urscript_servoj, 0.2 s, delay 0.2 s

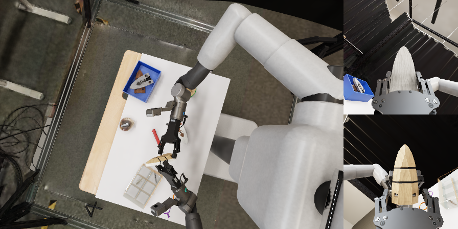R joints 68 37 -122 -87 115 -19 57, 320 53 256, -1 99 17, 70 13 -71, 72. L joints -25 56 90 -99 -122 -49 -63, 337 86 280, 61 -64 46, -69 -14 71, 53. Camera 325 -62 927, 2 -6 -100, -97 -25 -1
servoj([1.1905, 0.6444, -2.1345, -1.5162, 2.0045, -0.3293, 0.9924]) # right
rq_move(3) # right
servoj([-0.4390, 0.9699, 1.5773, -1.7323, -2.1220, -0.8577, -1.0932]) # left
rq_move(67) # left

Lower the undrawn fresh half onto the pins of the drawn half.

servoj([1.1780, 0.6395, -2.1118, -1.5155, 1.9927, -0.3164, 0.9832]) # right
rq_move(147) # right
rq_move(212) # left
